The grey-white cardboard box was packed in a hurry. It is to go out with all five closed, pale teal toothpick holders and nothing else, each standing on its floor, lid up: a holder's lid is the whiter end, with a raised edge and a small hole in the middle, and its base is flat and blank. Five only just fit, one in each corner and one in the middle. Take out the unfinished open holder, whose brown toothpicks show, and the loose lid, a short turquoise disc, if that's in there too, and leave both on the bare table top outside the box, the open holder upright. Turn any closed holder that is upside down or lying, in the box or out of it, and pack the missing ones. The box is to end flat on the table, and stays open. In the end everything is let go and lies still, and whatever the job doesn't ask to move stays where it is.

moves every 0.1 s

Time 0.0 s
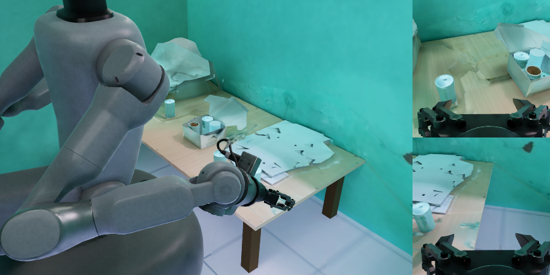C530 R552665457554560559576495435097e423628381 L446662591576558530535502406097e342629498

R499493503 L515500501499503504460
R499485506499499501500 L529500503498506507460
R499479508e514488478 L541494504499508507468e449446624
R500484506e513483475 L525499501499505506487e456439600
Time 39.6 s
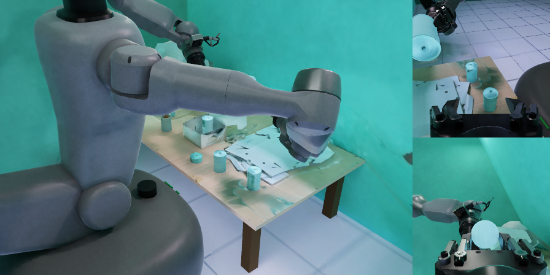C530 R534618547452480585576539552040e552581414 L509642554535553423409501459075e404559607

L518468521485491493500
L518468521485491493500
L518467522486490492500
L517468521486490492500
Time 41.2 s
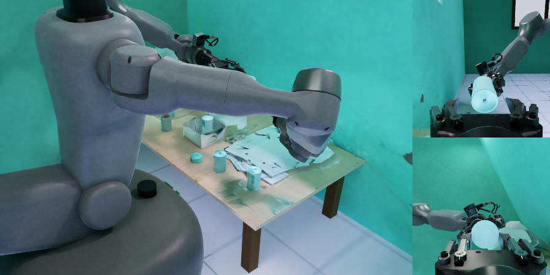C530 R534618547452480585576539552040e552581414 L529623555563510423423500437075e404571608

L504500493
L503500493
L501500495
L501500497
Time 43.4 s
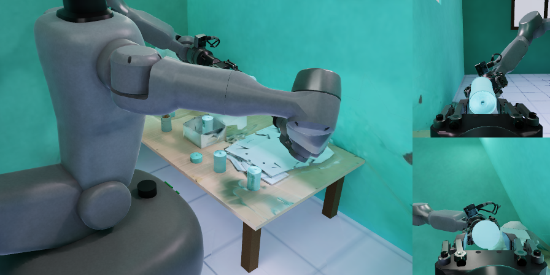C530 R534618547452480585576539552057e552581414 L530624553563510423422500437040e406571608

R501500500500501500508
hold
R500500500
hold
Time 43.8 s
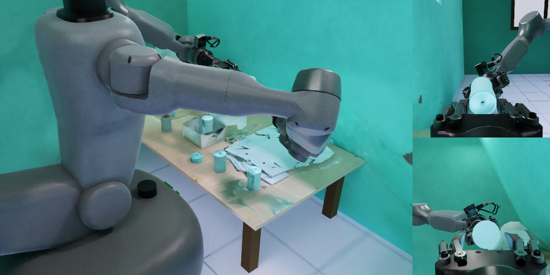C530 R534618547452480585576539552064e552581413 L530624553563510423422500437040e405571608

hold
R508504488 L493502510501501501490
R515507476 L485504519502502502490
R519513470498500499500 L486507522507503504490
R517515471497500497500 L490509517510505506490
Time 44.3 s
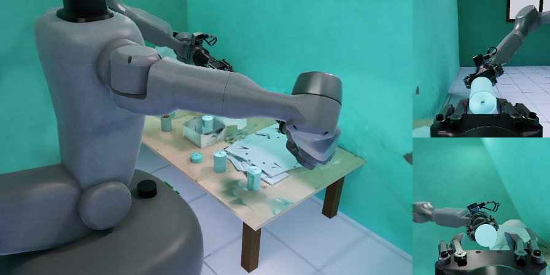C530 R538620539451481585576538553064e551581409 L524626559558517421420499441040e403569608

R512516473495499493500 L494508511513507507490
R508518473492498490500 L495511509515508509490
R506518475490497488500 L495510507516509508490
R504520475490497486500 L495510508516509508490
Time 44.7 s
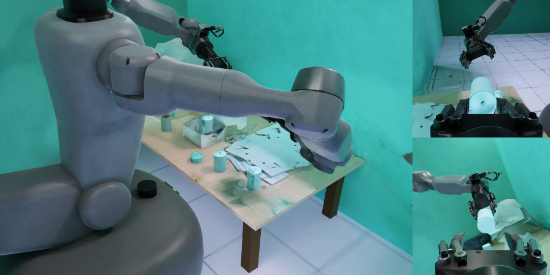C530 R540629529445499584579532552064e549576403 L521631561545540420413500451040e408563608

R502520476490497486500 L495511508516508508490
R501520475489498487500 L495510508516508507490
R501519475488498487500 L494510507516509506490
R500519475488498486500 L495510508517509506490
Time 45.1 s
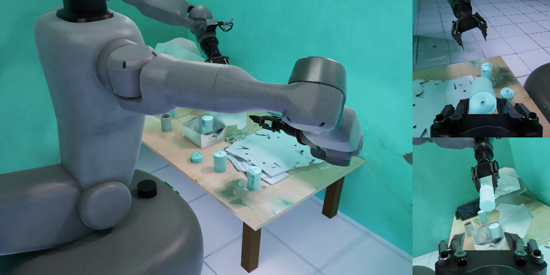C530 R539638519444524579582523552064e546569396 L519635564530562427407500462040e415556606

R500519476489499486500 L495510508517509505490
R499519476489499487500 L495510508517509505490
R499519475488499487500 L494511507517508505490
R499518476488500487500 L494510507518509504490
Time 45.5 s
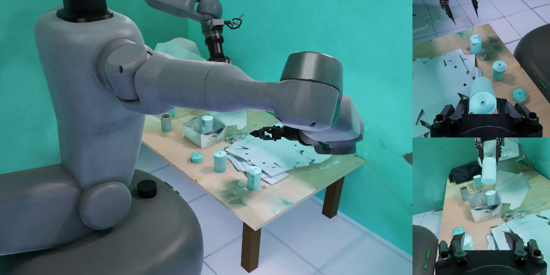C530 R539648509450549571585514550064e541565388 L517639566516580442403501475040e422548603

R499517477489500487500 L493510506518509503490
R497518476488500488500 L494510506517509503490
R498518476488501487500 L493511506517509503490
R497518477488501487500 L494511506518509502490
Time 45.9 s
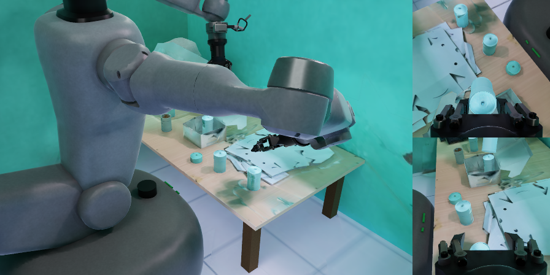C530 R540657499462570561587506548064e535564379 L515644568506592462401501487040e428541599

R496518480488501488500 L494510506518509501490
R496518482488501488500 L493510506518509501490
R496510490493501493500 L495506503510505501490
R494511498494501494500 L495505502509505500490
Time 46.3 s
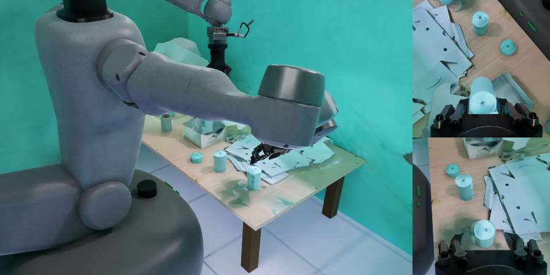C530 R539664494474582551589499546064e531564376 L513647570502598481400501497040e432535594

R497516501491501492500 L496507507512506499490
R493514502492500493500 L496505503511506500490
R495507501496499497500 L497507503512506500490
R497502499 L498508504513506499490
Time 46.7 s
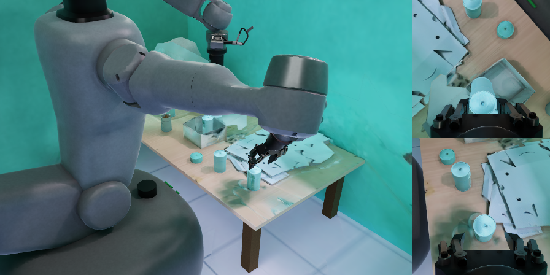C530 R538668494481588544589496546064e534562379 L512650571501600497400502506040e436532591

L497507501511506499490
L498505502509505499490
L499505502507504499490
L500505502507503499490e507499496
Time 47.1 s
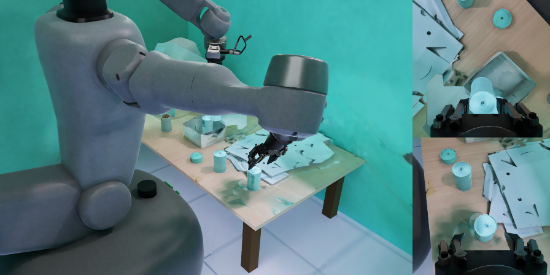C530 R538669494481588544589497546064e534562379 L511652570503600507401502512040e439530588

L500504503507503499490
L500505499507504499490
L499505499505503500490
L498503500
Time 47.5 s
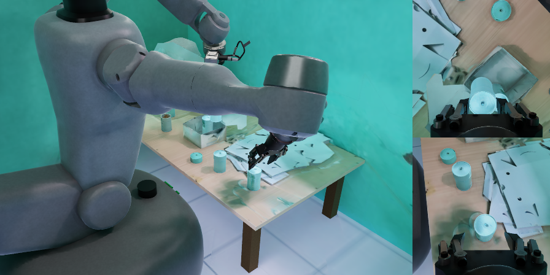C530 R538669494481588544589497546064e534562379 L512654570505599516401502516040e442529586

L499501502
L499501502
hold
hold
hold
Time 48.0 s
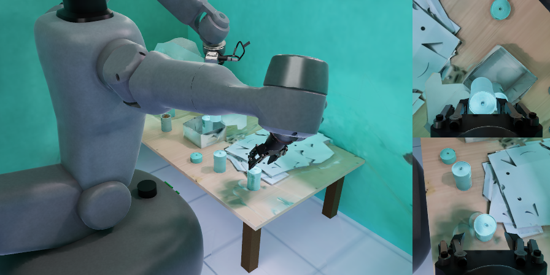C530 R538669494481588544589497546064e534562379 L511654571504598517401501516040e442529586

hold
L500506500502500500490
L499511500505500499490
L497516498503500500490
L496518498
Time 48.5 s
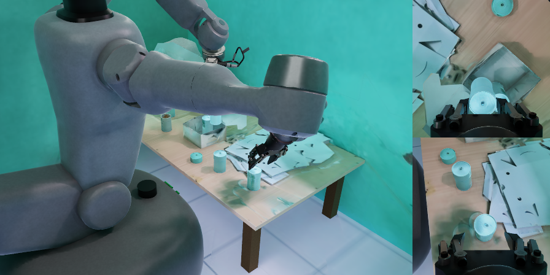C530 R538669494481588544589497546064e534562379 L511658570505598521401502516040e445530585

L499522500
L501525500
L500517499
L500515500
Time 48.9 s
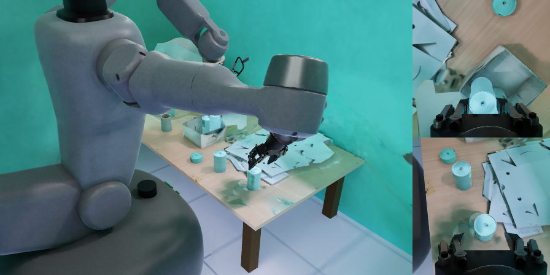C530 R538669494481588544589497546064e534562379 L511665570505598521401502516040e449534586

L502516500
L500518500
L500512500
L503508500
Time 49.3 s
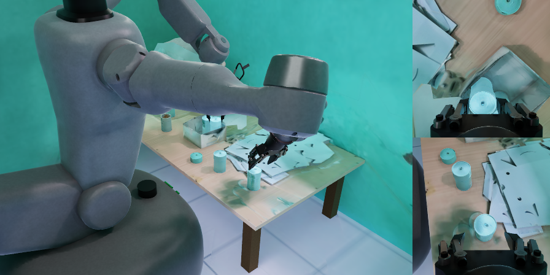C530 R538669494481588544589497546064e534562379 L512670570505598521401501516040e451538586

L505507499
L505506499
L505505499
L505504498e502509503
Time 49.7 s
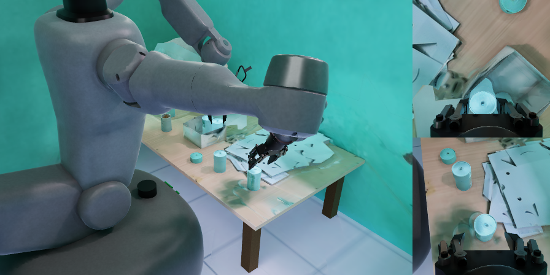C530 R538669494481588544589497546064e534562379 L514672570505598522401501516040e453539585

L504503498e501508503
L502504498
L500505499
L500505499
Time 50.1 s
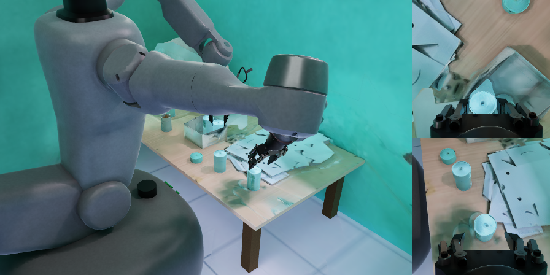C530 R538669494481588544589497546064e534562379 L514673570505598521401501516040e453541586

L500503499
hold
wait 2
R499505504500500499506 L500501500500500500514
R498510507500501499506 L500500500500500500506
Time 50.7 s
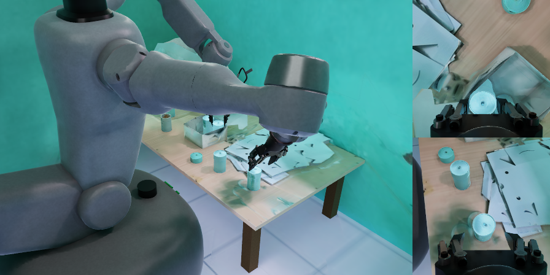C530 R539670494482588544589496545067e534562380 L514674570505598521401501516044e453541586

R495513509 L500491500
R494512509 L500484500
R496510508 L502480500
R498505505 L503486500
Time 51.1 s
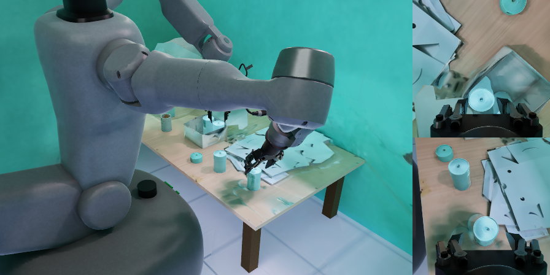C530 R537675497482588543589496545069e538561384 L514670570504598521401501516046e452539586

R499504504 L502488500
R499505505 L501488500
R498506505 L502487501
R498504505 L501489500
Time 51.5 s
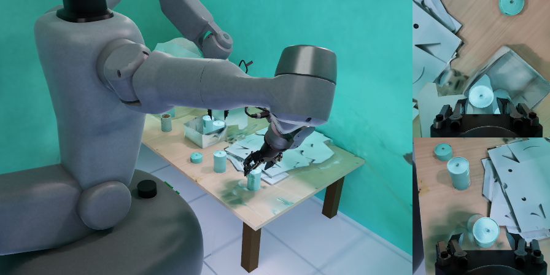C530 R536677498482588543589496545069e539561386 L514667570504598521401501516046e451537586

R499503504 L501489500
R499503504 L502489500
R499503504 L502490501e494498503
R499503504 L502490501e494498503
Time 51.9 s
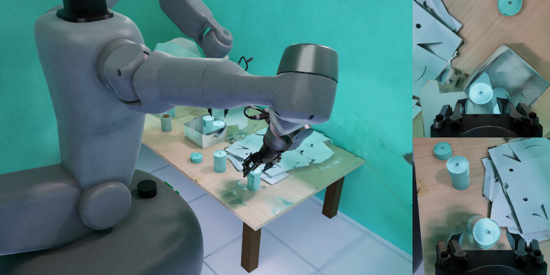C530 R536679499482588543589496545069e540561387 L514664570504598521401501516046e449536586

R500501503 L502494500
R500500502 L501496500
R500499502 L501496500
R500499502 L501496500
R499499502 L501496501
R499499502 L502496501
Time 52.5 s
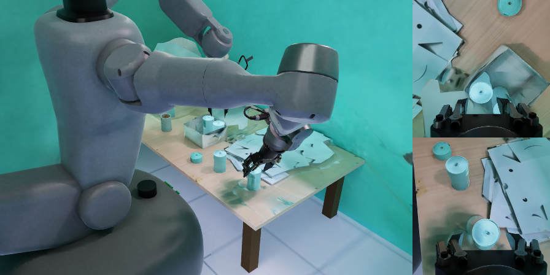C530 R536679499482588544589496545069e540561388 L514664570504598521401501516046e449536586

L501497500
L501497500
L501498500
L501497501
R499500500500499500460 L501497501500500500523
R499500500500499500460 L501498501500500500523
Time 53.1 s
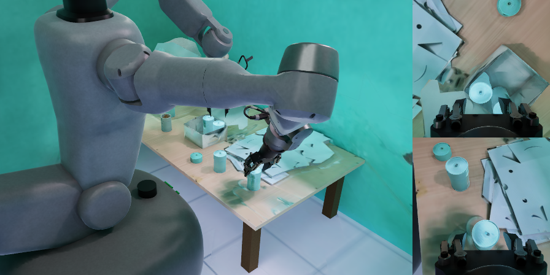C530 R536679500482588544589496545050e540561388 L514664570504598521401501516058e449536587

R500500500500500500460 L502498501500500499517
R500500500500500500460 L502498501500500499505
R500500500500500500461 L501498500
R500500499500500500461 L501498500
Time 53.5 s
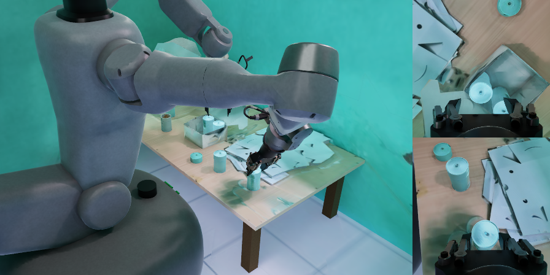C530 R536679500482588544589496546040e541561388 L514664570504598521401501516069e449536587

R500500499500500500461 L502497501
R500490500 L492491510500497500500
R500481500 L483484520500493500500
R501476501 L478483524500492500500
R499476503 L477486524500492500500
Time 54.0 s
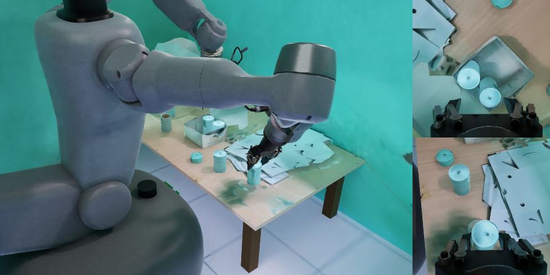C530 R536672499482588543589496546040e538560385 L507659577503598521400501508069e440533590

R497475506501501500490 L475488525500492500500
R496476507 L476489524500492500500
R493476512500503500490 L475492524499492500500
R490475518500505500490 L475495525499492500500
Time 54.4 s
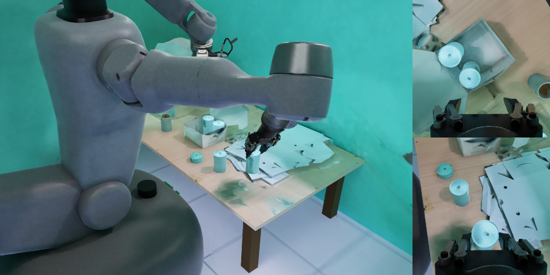C530 R534663503483588544591497541040e537558384 L497655587501598520400501496069e428531594

R488475521501503499490 L475496525500492500500
R486477523501504499490e505479516 L475497524500492500500
R485478526500505500490e507473522 L474498526500491500500
R483482522499504500490 L474499526499491500500
